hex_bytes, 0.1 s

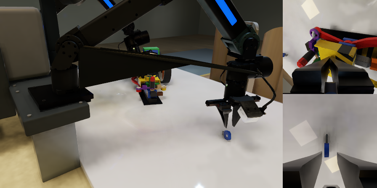R 276 327 566, 2 100 -1, 99 -2 16, 25. L 4 282 921, 33 84 -43, -6 47 88, 0. Camera 383, 0 37 93, 100 0 0

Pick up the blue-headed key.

8038097FE80D7F8800B67800800800800800800FFF
